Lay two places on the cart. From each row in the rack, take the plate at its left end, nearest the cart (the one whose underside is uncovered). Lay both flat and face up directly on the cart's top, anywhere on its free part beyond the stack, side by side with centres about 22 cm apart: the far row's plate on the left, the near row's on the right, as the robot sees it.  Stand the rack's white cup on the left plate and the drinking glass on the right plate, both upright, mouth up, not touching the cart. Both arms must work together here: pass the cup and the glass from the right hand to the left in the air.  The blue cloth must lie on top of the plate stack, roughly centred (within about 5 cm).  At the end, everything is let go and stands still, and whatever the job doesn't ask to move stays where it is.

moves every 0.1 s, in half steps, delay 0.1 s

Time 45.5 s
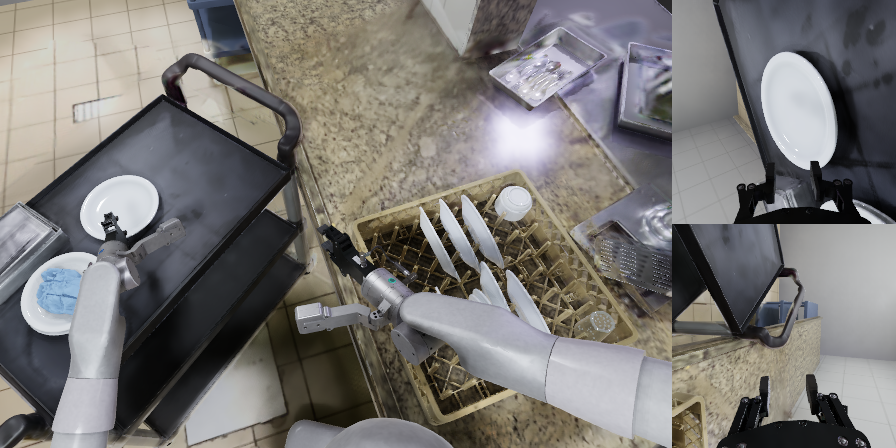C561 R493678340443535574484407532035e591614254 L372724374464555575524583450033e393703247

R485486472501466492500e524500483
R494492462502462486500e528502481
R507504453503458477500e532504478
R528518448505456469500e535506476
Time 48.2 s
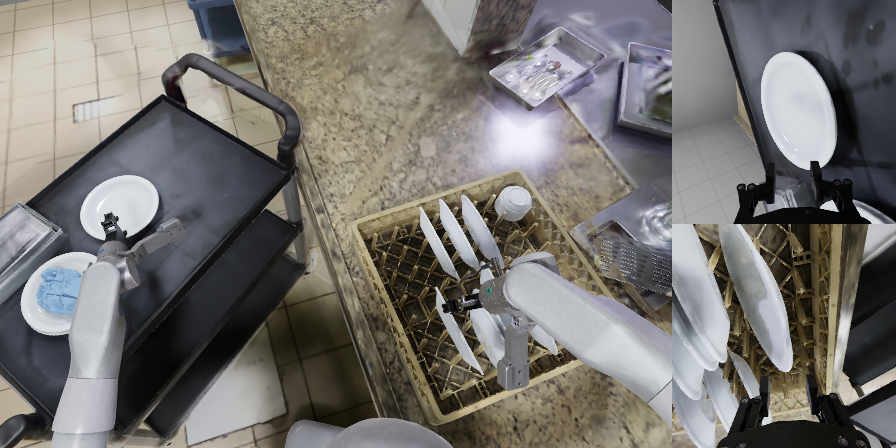C561 R557703314485596522403490476035e612620237 L372724374464555575524583450033e393703247

R501514478502494496500e523522493
R500512482e522524496
R496518484
R496522486500496500500
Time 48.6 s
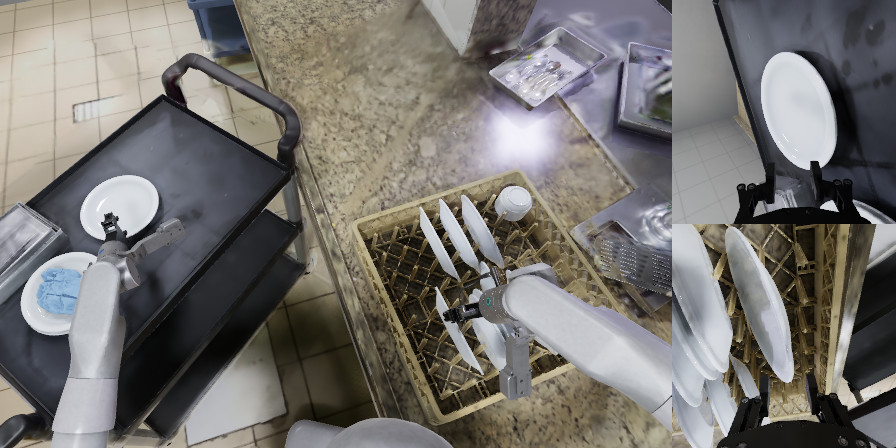C561 R558706311487597522404493473035e615622236 L372724374464555575524583450033e393703247

R499520490
R496518496
R496520500
R494520503
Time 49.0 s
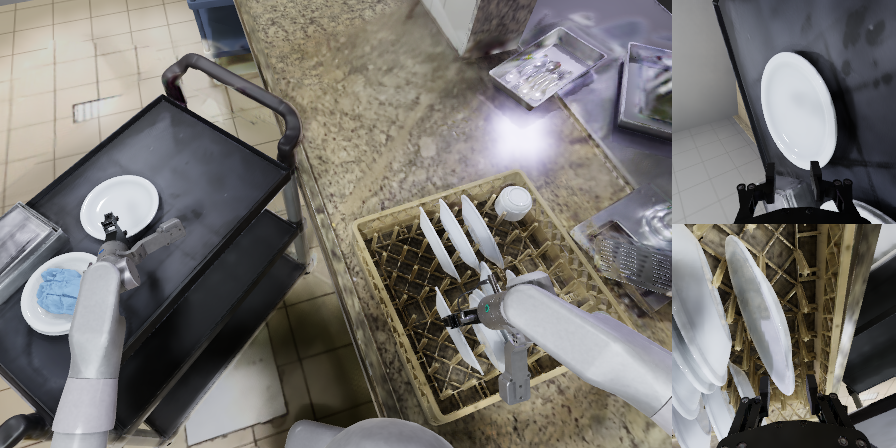C561 R558709310487596523404493472035e616624236 L372724374464555575524583450033e393703247

R494520503e508520515
R496514502e507520511
R496514500
R496512502
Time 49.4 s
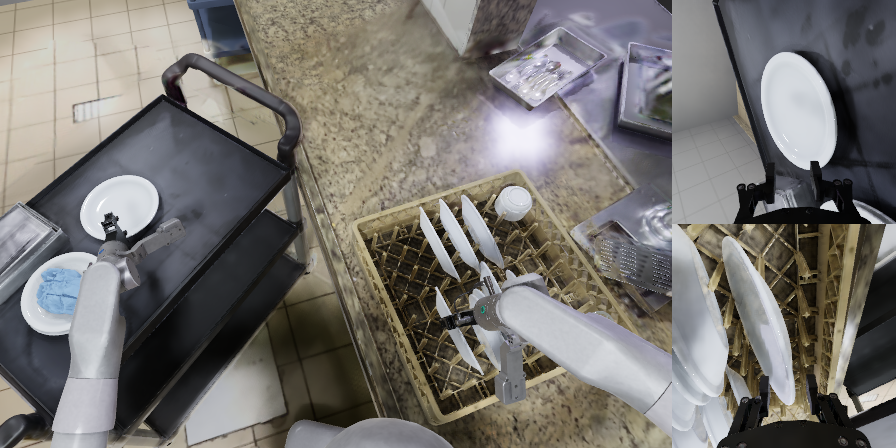C561 R558712310486597522404493472035e617627238 L372724374464555575524583450033e393703247

R496512502
R496512502
R496510502
R496510502
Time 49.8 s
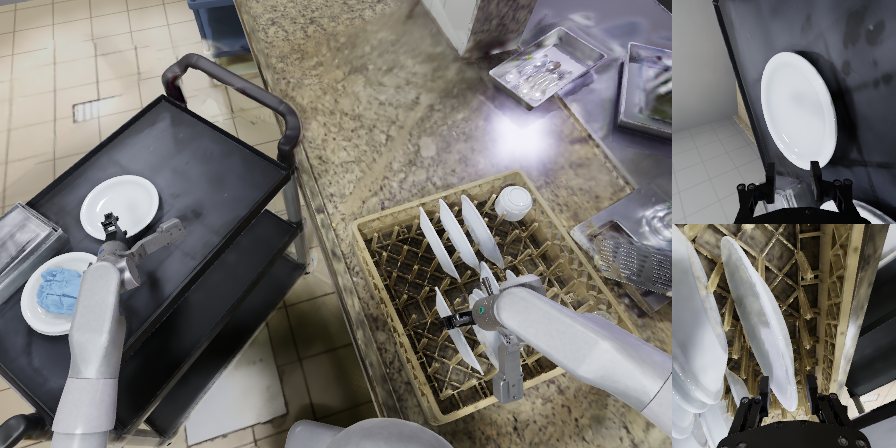C561 R558714311486597522404493472035e617628239 L372724374464555575524583450033e393703247

R496510502
R496508502
R496508502
R496510502
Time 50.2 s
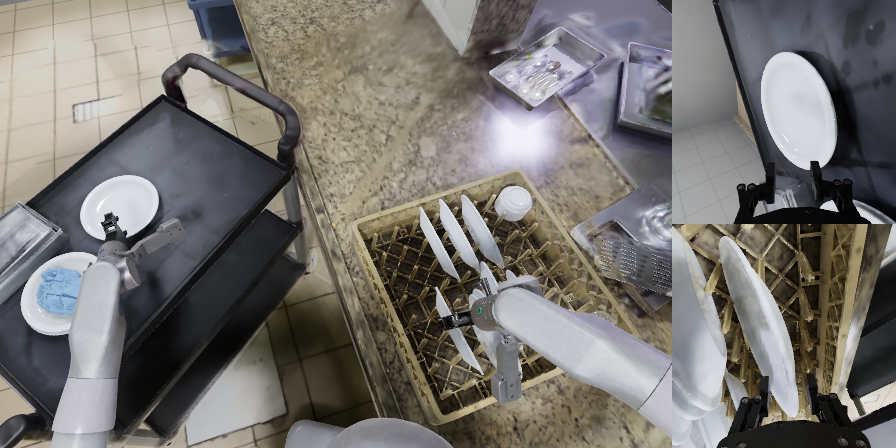C561 R558716311486597522404493472035e617629240 L372724374464555575524583450033e393703247

R496510502
R496510502
R496510502e503514510
R496510502e503514510
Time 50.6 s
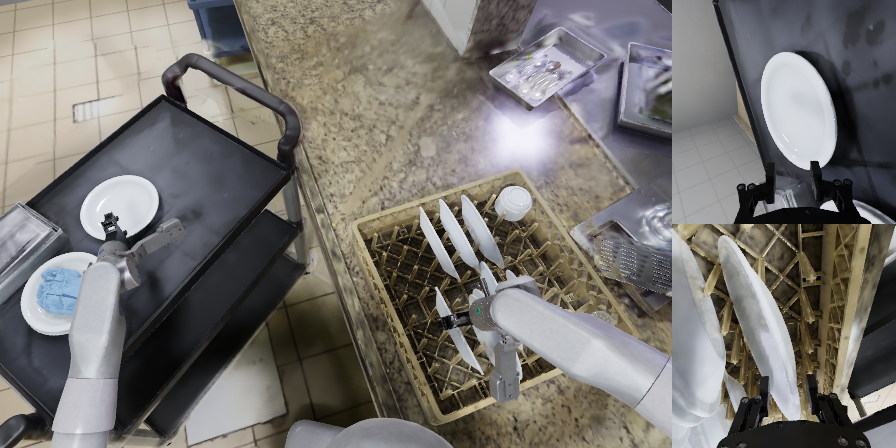C561 R557718312487597522404493472035e617629241 L372724374464555575524583450033e393703247

R496508500
R498504502
hold
R498500500500500498466
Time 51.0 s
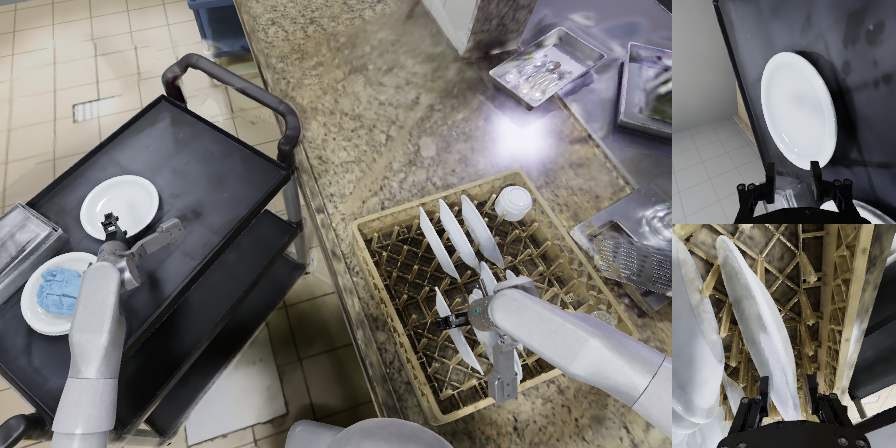C561 R557719312486597522404493472035e618631242 L372724374464555575524583450033e393703247

R496500500500500500466
R496500502502500500478
R498500500502500500495
R500500498500500500495
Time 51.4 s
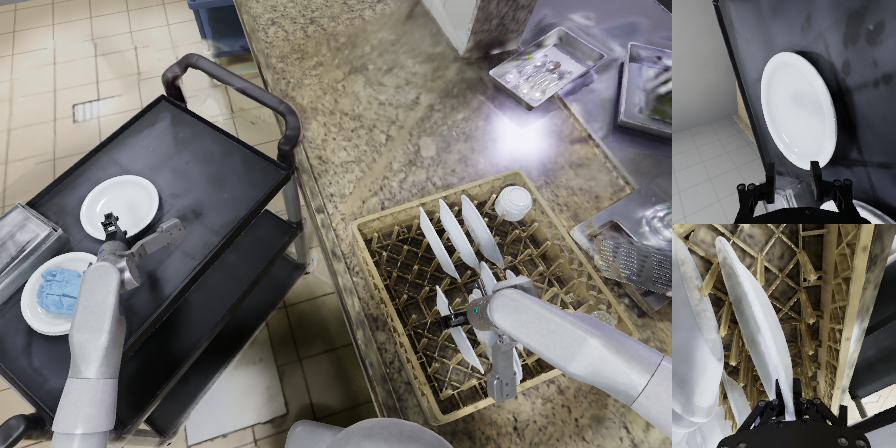C561 R557719312487597523404493472007e618631242 L372724374464555575524583450033e393703247

R500500498500500500495
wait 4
R498492498
R494486499
R492476501
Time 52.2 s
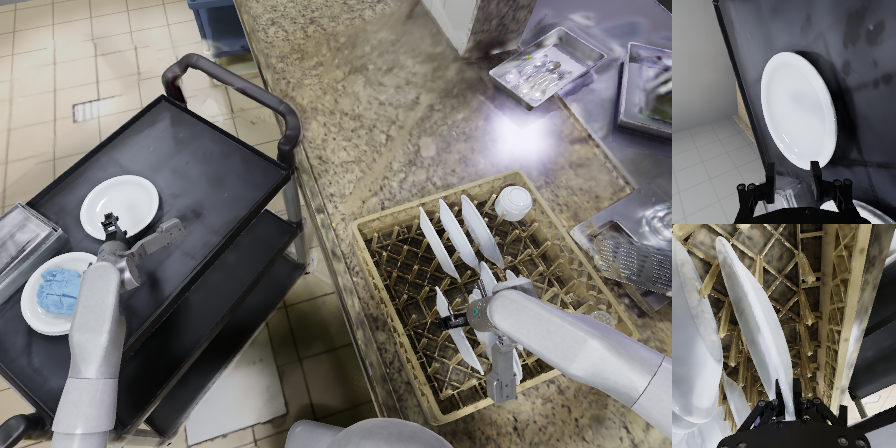C561 R557718311487597522404493472007e618630242 L372724374464555575524583450033e393703247

R490470499
R488466499
R488468501
R488468501
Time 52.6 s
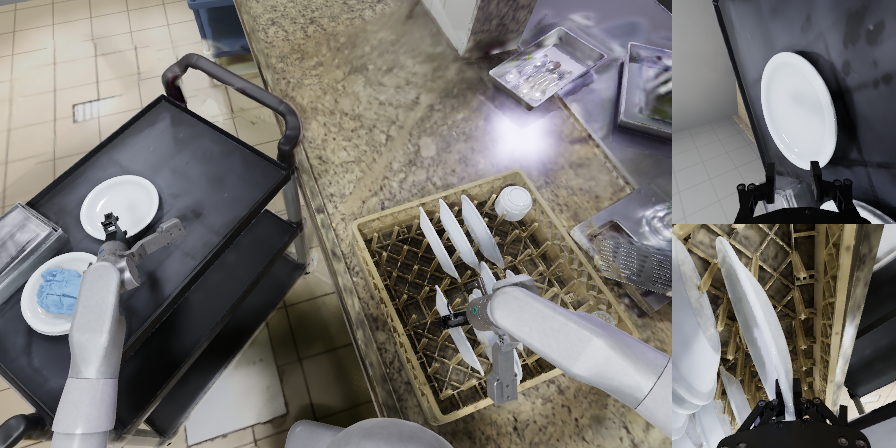C561 R555714311487597522404493473007e617628241 L372724374464555575524583450033e393703247

R488468501
R486466502
R486466500
R490476501
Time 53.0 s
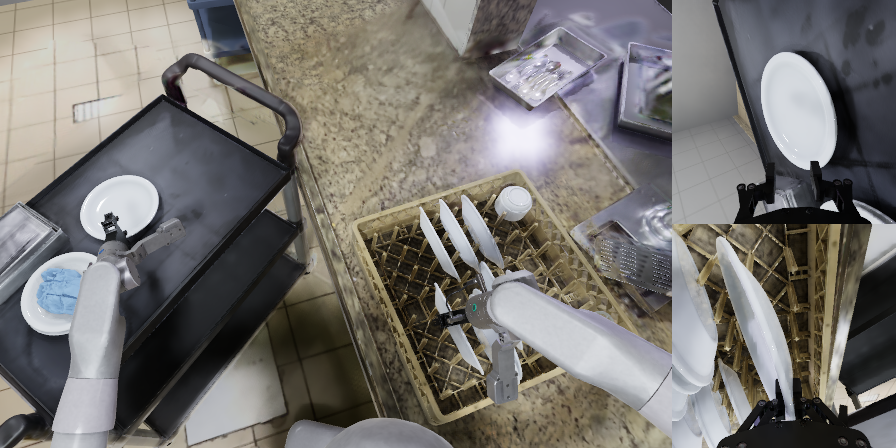C561 R553708310487597522404493473007e615625240 L372724374464555575524583450033e393703247

R494476503
R492472503
R490466503
R490466503
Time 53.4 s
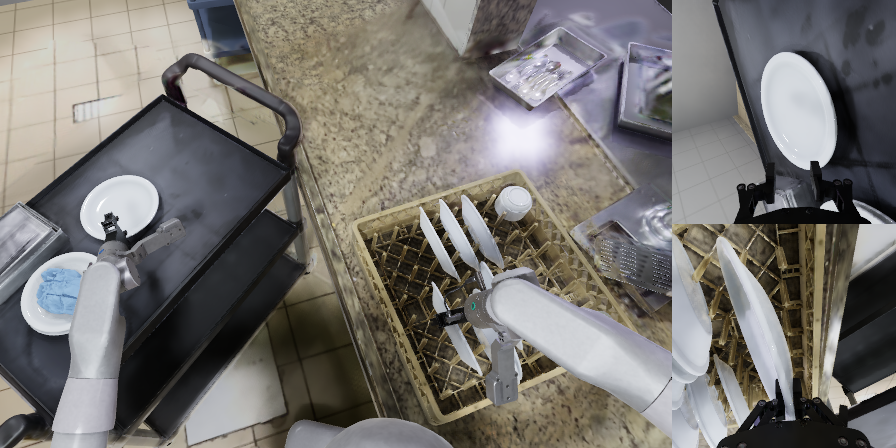C561 R551704309486597521404493472007e614622239 L372724374464555575524583450033e393703247

R496476504
R496476504
R492472503
R490466503
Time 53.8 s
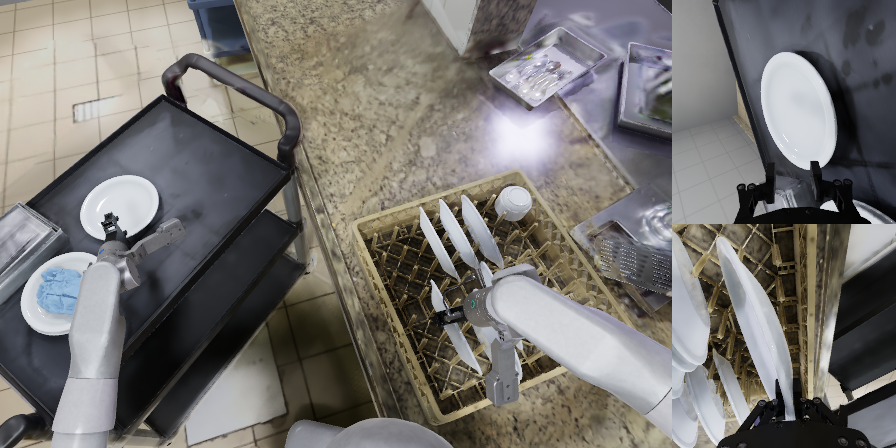C561 R550700308486597521404493472007e612620237 L372724374464555575524583450033e393703247

R490464503
R496476504
R496476504
R494472503
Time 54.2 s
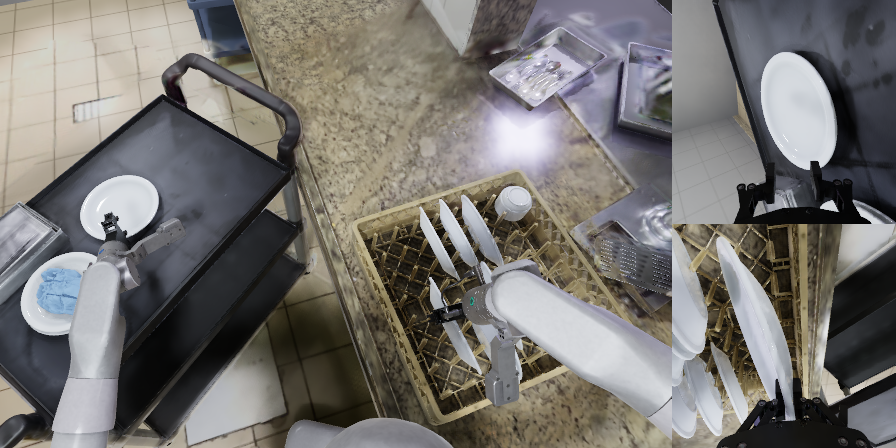C561 R548695308486597522404493472007e610617236 L372724374464555575524583450033e393703247

R490466503
R494476505
R499488506
R501494506e504506504
